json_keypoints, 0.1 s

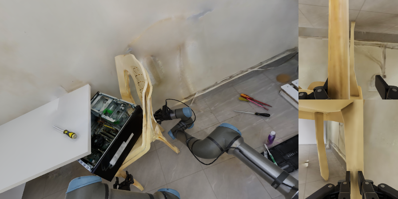R 785 332 289, 22 97 -11, 97 -21 8, 17. L 383 583 269, 91 33 -24, -35 94 -4, 77. Camera -2 -10 1349, 66 24 -71, -5 -93 -35
{"right": {"points": [759.2, 215.8, 301.7, 767.5, 336.1, 287.2, 803.4, 328.3, 290.1]}, "left": {"points": [273.8, 544.2, 297.8, 366.8, 628.7, 267.0, 400.2, 538.2, 270.7]}}

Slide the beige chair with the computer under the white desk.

{"right": {"points": [755.5, 225.0, 305.5, 763.7, 345.3, 291.2, 798.8, 337.8, 294.1]}, "left": {"points": [272.4, 556.2, 300.7, 365.3, 641.2, 271.2, 398.6, 550.8, 272.7]}}
